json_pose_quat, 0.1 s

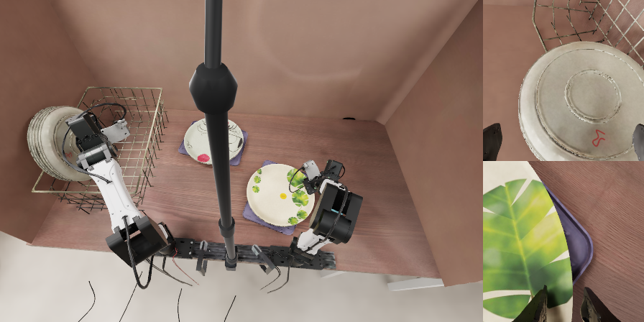R 334 -321 44, 56 12 -82, 47 -86 20, 21. L 280 489 349, 65 59 -48, -36 -32 -88, 89. Camera -180 -30 964, 54 2 -84, 8 -100 2
{"right": {"position": [0.334, -0.321, 0.044], "rotation": [0.022, 0.917, 0.261, 0.299], "gripper": 0.021}, "left": {"position": [0.280, 0.489, 0.349], "rotation": [0.466, -0.786, 0.352, -0.203], "gripper": 0.089}}

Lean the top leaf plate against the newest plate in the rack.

{"right": {"position": [0.320, -0.306, 0.032], "rotation": [0.004, 0.926, 0.254, 0.279], "gripper": 0.020}, "left": {"position": [0.275, 0.417, 0.336], "rotation": [0.416, -0.742, 0.457, -0.260], "gripper": 0.090}}
